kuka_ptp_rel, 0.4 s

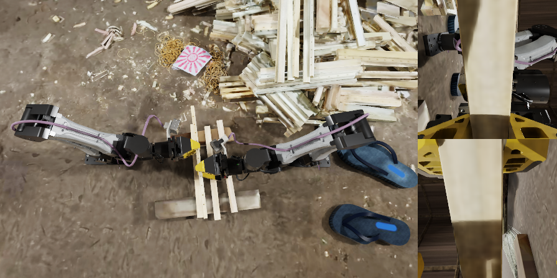R joints 104 85 33 51 7 90, -88 23 219, -13 99 -3, 0 -3 -100, 94. L joints -99 65 21 42 -17 -90, -10 38 225, 13 -99 -4, 0 -4 100, 23. Camera -221 -3 1031, 28 0 -96, 1 -100 0

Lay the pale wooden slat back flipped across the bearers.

R: PTP_REL {A1 -0.14, A2 0.11, A3 0.16, A4 0.01, A5 -0.12, A6 0.00}
L: PTP_REL {A1 -0.05, A2 0.00, A3 0.03, A4 -0.06, A5 -0.04, A6 0.00}
L: GRIP(12.2)
